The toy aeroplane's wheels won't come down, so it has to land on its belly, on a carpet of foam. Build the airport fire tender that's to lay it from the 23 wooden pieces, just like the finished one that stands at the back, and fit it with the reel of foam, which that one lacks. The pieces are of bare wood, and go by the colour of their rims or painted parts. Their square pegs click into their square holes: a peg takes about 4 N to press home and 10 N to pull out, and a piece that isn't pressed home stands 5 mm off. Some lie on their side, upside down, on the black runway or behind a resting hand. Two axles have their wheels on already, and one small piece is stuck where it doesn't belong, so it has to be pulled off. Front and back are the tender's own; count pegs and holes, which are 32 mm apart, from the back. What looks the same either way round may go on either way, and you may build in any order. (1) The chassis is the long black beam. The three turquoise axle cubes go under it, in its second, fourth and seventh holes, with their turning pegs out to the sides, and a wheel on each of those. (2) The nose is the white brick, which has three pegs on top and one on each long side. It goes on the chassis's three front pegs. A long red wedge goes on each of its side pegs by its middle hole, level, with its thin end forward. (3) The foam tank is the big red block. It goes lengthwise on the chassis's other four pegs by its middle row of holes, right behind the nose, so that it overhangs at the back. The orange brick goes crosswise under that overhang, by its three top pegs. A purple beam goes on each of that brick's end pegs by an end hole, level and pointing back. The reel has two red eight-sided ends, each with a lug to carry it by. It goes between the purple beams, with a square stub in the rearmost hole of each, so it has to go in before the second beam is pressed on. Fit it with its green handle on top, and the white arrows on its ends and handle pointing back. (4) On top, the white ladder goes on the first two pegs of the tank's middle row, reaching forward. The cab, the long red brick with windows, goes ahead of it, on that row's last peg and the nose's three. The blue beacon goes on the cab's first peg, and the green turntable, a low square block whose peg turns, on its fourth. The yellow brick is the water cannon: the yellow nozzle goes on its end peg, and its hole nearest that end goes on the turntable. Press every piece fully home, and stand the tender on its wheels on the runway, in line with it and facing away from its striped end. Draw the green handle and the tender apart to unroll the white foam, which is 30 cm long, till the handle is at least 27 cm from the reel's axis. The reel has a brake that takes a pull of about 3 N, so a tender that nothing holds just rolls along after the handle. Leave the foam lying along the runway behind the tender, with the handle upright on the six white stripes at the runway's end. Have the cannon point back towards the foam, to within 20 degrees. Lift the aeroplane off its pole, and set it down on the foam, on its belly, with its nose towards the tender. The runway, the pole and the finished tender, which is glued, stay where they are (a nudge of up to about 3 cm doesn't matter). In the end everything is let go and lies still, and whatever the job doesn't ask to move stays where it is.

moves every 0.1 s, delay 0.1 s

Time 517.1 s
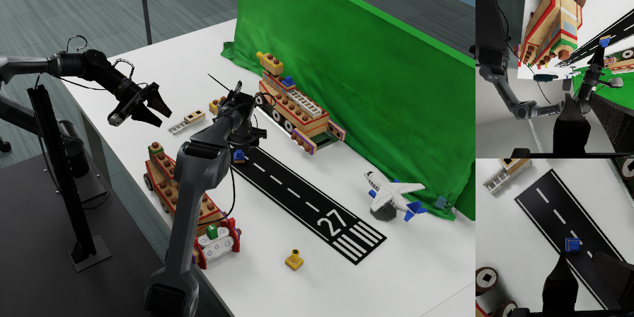C542 R497734518498594534600500508052 L451695501581543460545500589037

R501518507
R500514509
R499509509
R498505509
R498503509
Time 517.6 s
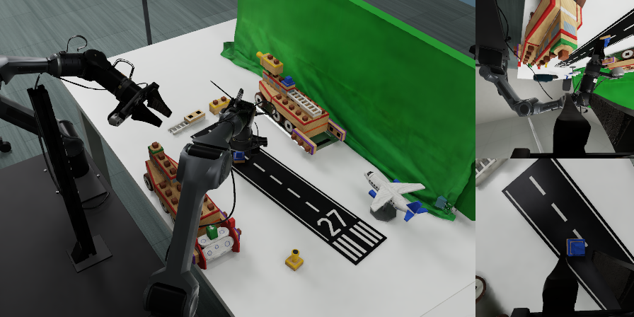C542 R497742519498595532600500506052 L451695501581543460545500589037

R498503509
R498503509
R498502508
R498500507
R497497507
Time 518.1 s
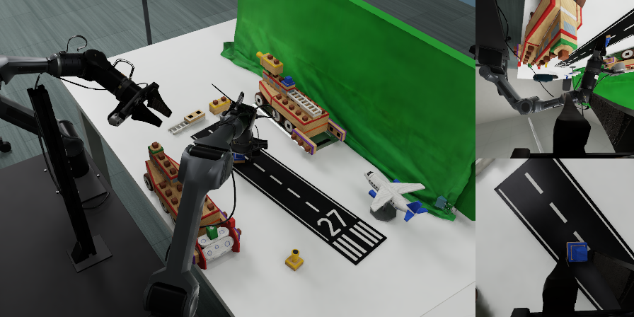C542 R498745520498595532600500506052 L451695501581543460545500589037

R497496506503500500460
R497495506503500500460
R497496505502499500464
R497496503501499500471
R497496502501499500471
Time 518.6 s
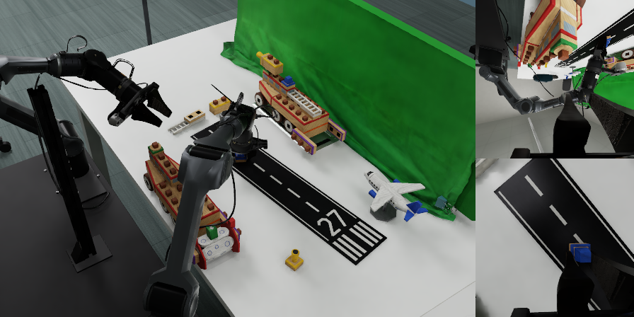C542 R498745521498594533600500506031 L451695501581543460545500589037

R498497502501500500471
R499497502
R500497502
R500497501
hold
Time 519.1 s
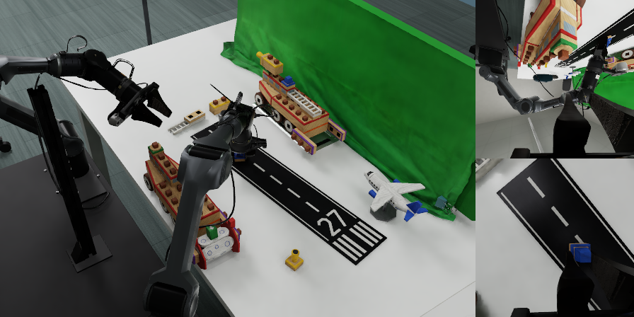C542 R497745522498594533600500507031 L451695501581543460545500589037

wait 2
R500489500 L502500510500496499500
R500479499 L503499519500492499500
R486465491500496500490 L502498536500485499500
R473456482499492500490 L502498549500480499500
R461454471498488500490 L498498556500477499500
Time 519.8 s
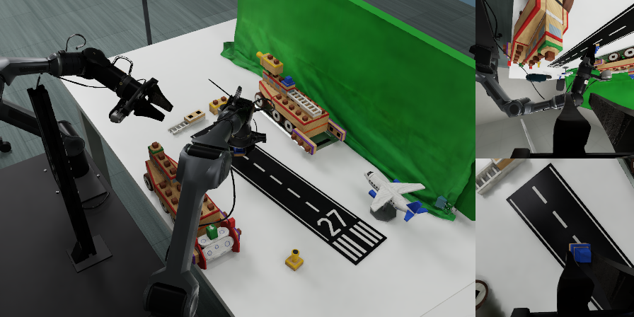C542 R496737521498594535600499508031 L451695509585543470534500594037

R454457463497485500490 L495497557500476499500
R453463456497484500490 L494497548499480499500
R454466452497483500490 L493497539499484499500
R455470448497483500490 L496497523500491499500
R456472445497483500490 L499498509500496499500
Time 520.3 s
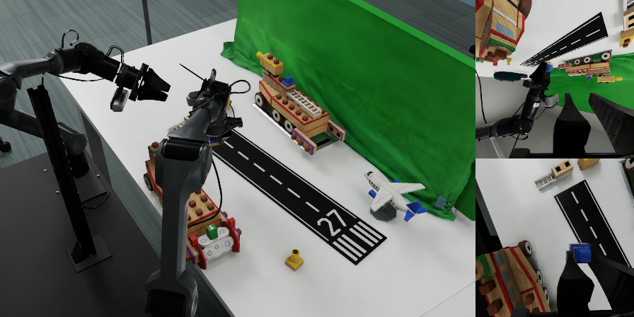C542 R477718507492594534596499528031 L449694530591542496505499600037

R458476441498484499490 L500498501
R460480438498484499490
R465490440498484500490
R469499443497485500490
R479508463497490501490
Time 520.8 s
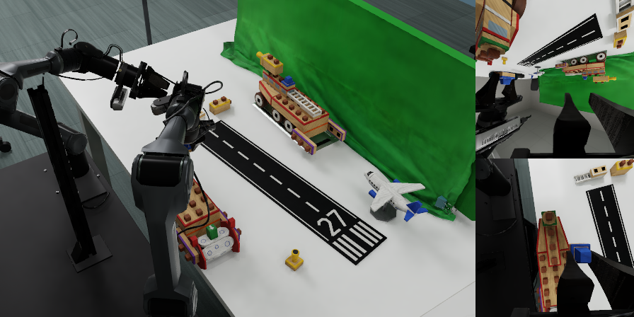C542 R461707484485594532587497548031 L449694531591542498503499600037

R488513481497494501490
R493514493498497501490
R493513497
R495509498
R497506499
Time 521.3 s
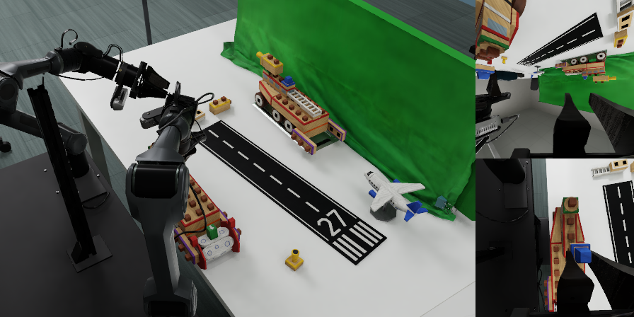C542 R457710477483594529584499554031 L449694531591542498503500600037

R499505499
R499504498
R499504498
R499504498
R500504498
R500503499
